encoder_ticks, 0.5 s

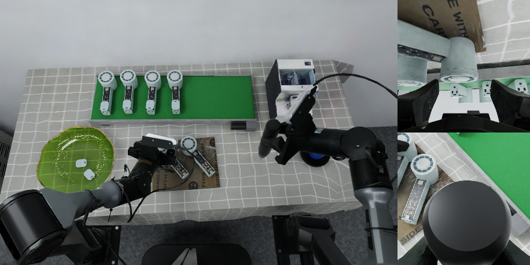R joints -11 58 -49 40 67 -70, 227 -198 244, 42 55 -72, 78 -63 -2, 37. L joints -51 89 -25 -64 -31 35, 278 109 76, 75 -19 -64, 26 97 2, 75. Camera -9 7 857, 38 -3 -92, -5 -100 1
1923,2709,1487,2509,2814,1256,37,1469,3058,1763,1318,1693,2449,75

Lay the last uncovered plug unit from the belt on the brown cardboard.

1923,2709,1487,2509,2814,1256,0,1637,2942,1665,1217,1999,2561,76
